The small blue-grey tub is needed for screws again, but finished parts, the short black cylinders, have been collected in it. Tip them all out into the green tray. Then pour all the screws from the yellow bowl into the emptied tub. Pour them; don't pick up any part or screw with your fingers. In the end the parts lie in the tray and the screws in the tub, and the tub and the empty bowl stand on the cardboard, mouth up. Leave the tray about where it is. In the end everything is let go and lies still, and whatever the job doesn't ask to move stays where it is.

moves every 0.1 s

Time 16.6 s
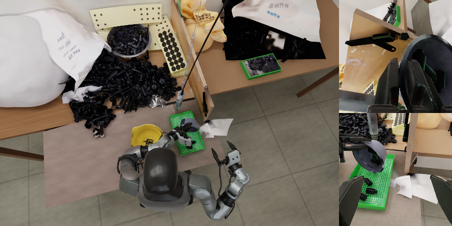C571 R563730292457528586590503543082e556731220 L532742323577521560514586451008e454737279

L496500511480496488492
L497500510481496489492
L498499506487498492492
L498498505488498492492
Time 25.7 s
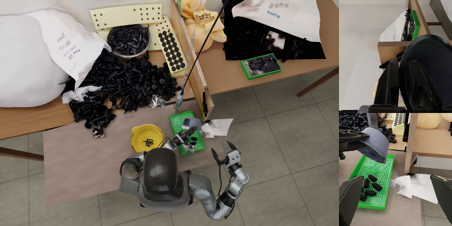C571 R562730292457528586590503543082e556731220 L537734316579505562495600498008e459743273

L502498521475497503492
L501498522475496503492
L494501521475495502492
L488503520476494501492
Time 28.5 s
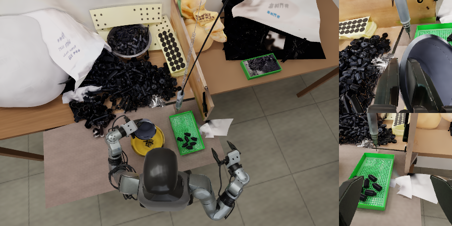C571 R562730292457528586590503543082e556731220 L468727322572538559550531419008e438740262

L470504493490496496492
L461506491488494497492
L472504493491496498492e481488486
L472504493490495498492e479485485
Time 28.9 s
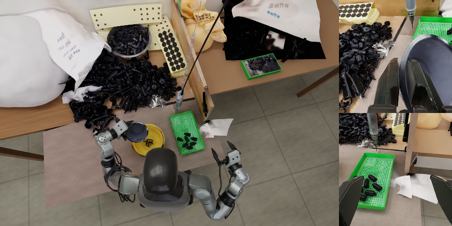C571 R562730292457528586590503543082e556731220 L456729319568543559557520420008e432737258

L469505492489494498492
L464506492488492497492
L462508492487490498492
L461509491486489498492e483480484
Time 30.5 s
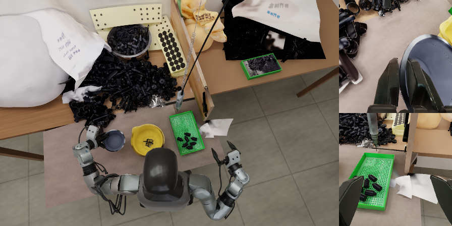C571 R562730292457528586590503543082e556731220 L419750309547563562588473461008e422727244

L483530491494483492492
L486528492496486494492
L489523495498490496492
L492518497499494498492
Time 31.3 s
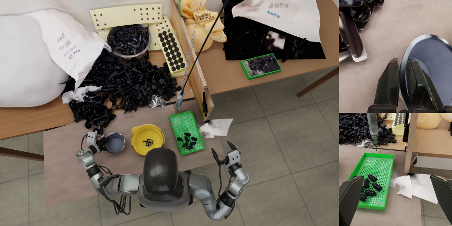C571 R562730292457528586590503543082e556731220 L415765306541562567590463478008e427733243

L498508498
L498507498
L498507499
L498506499
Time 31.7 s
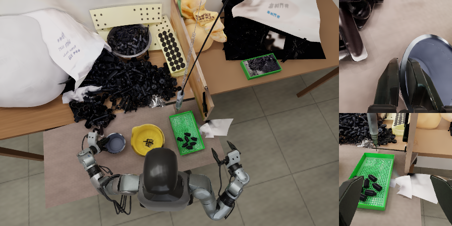C571 R562730292457528586590503543082e556731220 L415767307542561567590463477008e427734243

L499507498
L499507497
L499506497
L498506497
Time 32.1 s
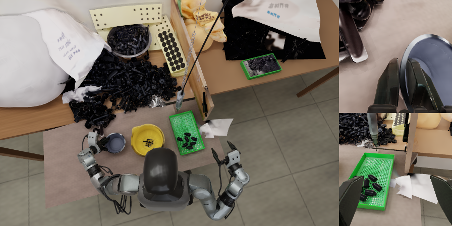C571 R562730292457528586590503543082e556731220 L415767307542560568590463476008e428734244

L498505497
L498505497
L498505497
L498505497
L498504497
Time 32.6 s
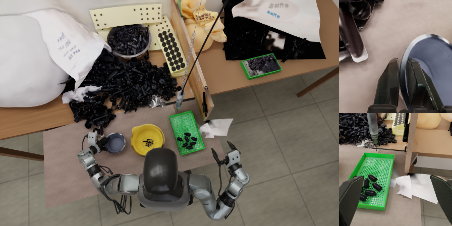C571 R562730292457528586590503543082e556731220 L415767307542560568590463476008e428734244

R486505504499499500462 L498504497498500501532
R473509509498498500462 L498504497498500501532
R471510509498497499476 L499501497499500500523
R469511509496495498494 L499500498499500500505
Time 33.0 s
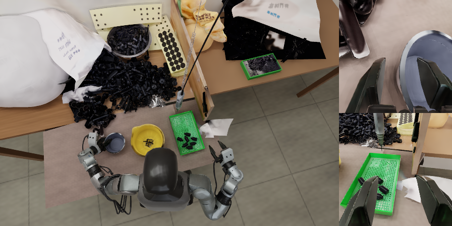C571 R556732294455529585589504545046e554732220 L414769306541562567591464478038e428734244

R466512510495493498500
R463512511494492498500
R462512511493491498500 L496489501
R461512511493491498500e515499514 L493480502
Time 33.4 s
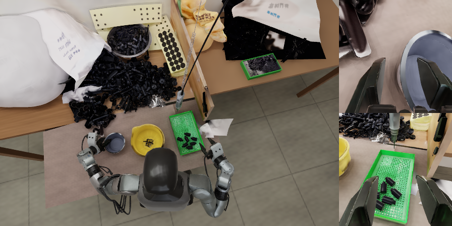C571 R543736299449536578584504554045e556734224 L413767306541563566591464478039e427733244

R462512511493492499500e516499516 L491475502
R460512510492491500500 L489472502502497502500
R458511511492490500500 L487470502504494505500
R460512509492491500500 L486471502504493507500
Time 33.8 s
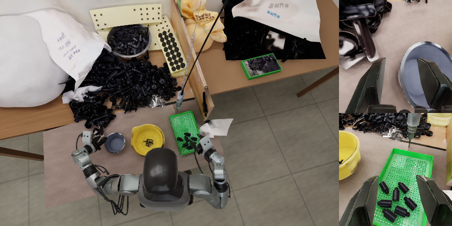C571 R530739303442543570579507561045e562735234 L410758306536564568593468481039e424730243

R459512508491491499500 L482473500505492508500
R458511508491490499500 L479475497505491509500
R459510507492489498500 L479477496505490509500
R461513507490489498500e496501545 L475479493505490510500
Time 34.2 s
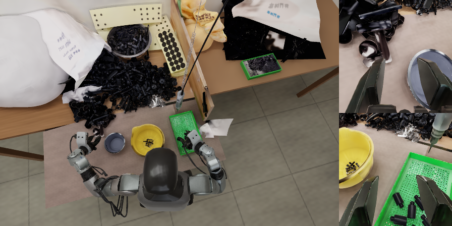C571 R516741307435548559571511569045e561737250 L403750305523563574597478489039e424728241

R462514510489490498500e493498546 L470482489505490510500
R463513509490490498500 L469484487505490510500
R463513510490490498500 L467487485505491509500
R462511512490489498500 L464490482504491509500
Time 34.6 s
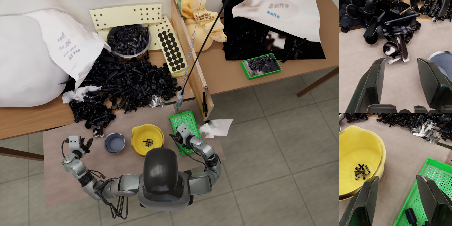C571 R503743312430555546563517576045e557736265 L394746300508561579599489498039e424727238

R464510513490489497500 L464492481504492508500
R466511514490490497500e487483537 L464493480503492508500
R468510516491490496500e489479535 L465494480503493507500
R467507515492490498500 L467496481503494506500
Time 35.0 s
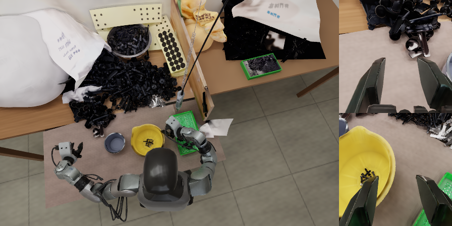C571 R492746317427562531554523581045e552731278 L382744293497558581600496506039e423726235

R476505510494493499500 L477497486502496505500
R482504509496494499500 L487498492501498503500
R484501511497495499500 L495498496
R483499513498495499500 L497499498
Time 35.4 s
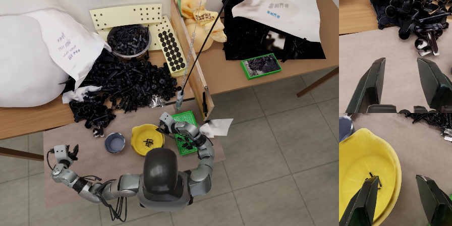C571 R485748319426564520548529583045e548727285 L378744291494557582600499508039e423725235

R486499511498496499500 L498499498
R489498510499496499500 L498499498
R490497508500496500500 L498499498
R491496507501497500500 L498500499
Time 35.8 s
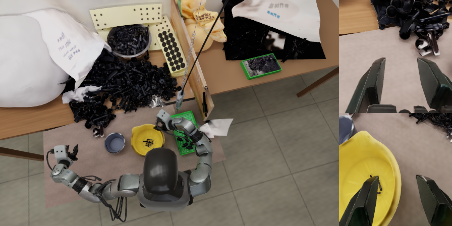C571 R482749322426566515545532584045e545724288 L378744291493557582600499508039e423725235

R491496507501498500500
R491494508501498500500
R492494508501497500500e495488508
R493494507
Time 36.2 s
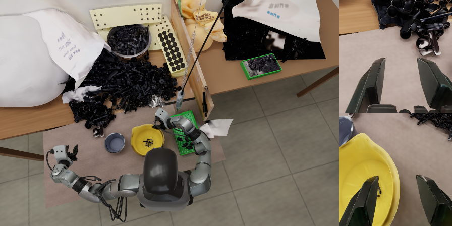C571 R480750323426566512543532584045e543722289 L378744291493557582600500509039e423725235

R494494504
R494493502
R495492502
R495491502
R495491502
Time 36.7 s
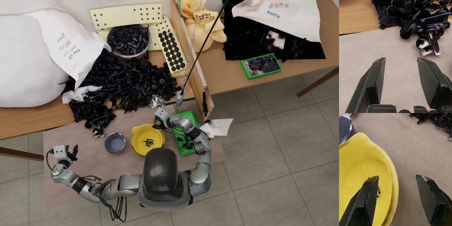C571 R480750324426567512543532584045e543721290 L378744291493557582600500509039e423725235

R495491502
R497494502
R498496501
R499497501
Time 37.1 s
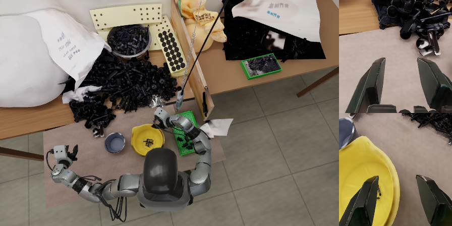C571 R479749324426566512542531585045e542720290 L378744291493557582600500509039e423725235

R499498501
hold
hold
hold
R495511498
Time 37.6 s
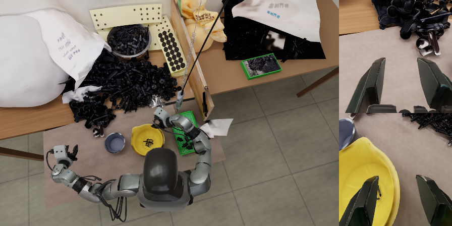C571 R479748324426566512542531585045e542720291 L378744291493557582600500509039e423725235

R490521495
R491529494
R495531496
R497525497
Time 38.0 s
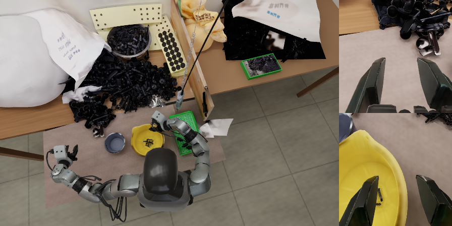C571 R475756321425565511541533585045e540725288 L378744291493557582600500509039e423725235

R498519497
R500511499
R501507499
R502505499500500498460
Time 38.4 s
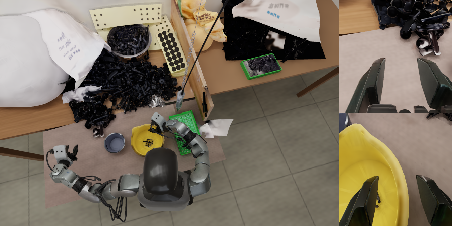C571 R475759321425565512541532585038e540726287 L378744291493557582600500509039e423725235

R502504499500500499460
R502504499500500499470
R501504499500500499486
R501503499500500499486
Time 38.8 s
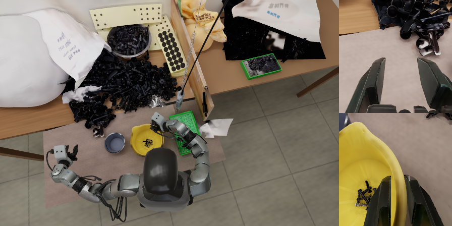C571 R475760321425565512541532585015e540726287 L378744291493557582600500509039e423725235

R501503499500500499486
R501494499
R501485499
R501470499
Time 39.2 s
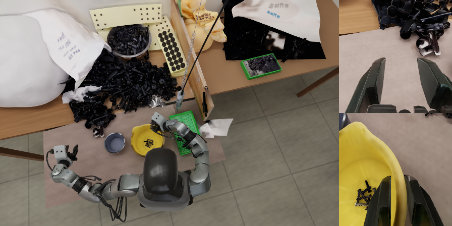C571 R476758321427567513543530585015e540725288 L378744291493557582600500509039e423725235

R498457500
R496465499
R497482498
R498492499
